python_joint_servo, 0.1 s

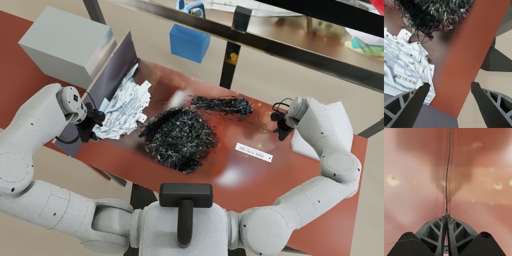R joints 5 -30 -37 -69 33 17 56, 446 -404 29, 5 12 -99, 94 -35 0, 1. L joints 107 49 -80 -105 -60 1 -55, 350 337 222, 1 -17 -98, -100 -8 0, 60. Camera -26 -8 1203, 38 -1 -93, 2 -100 2
right.servo_j([0.085, -0.530, -0.641, -1.202, 0.582, 0.292, 0.981])
right.gripper.move(0.001)
left.servo_j([1.859, 0.861, -1.401, -1.831, -1.045, 0.012, -0.966])
left.gripper.move(0.060)

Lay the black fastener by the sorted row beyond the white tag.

right.servo_j([0.060, -0.543, -0.640, -1.184, 0.592, 0.281, 0.965])
right.gripper.move(0.000)
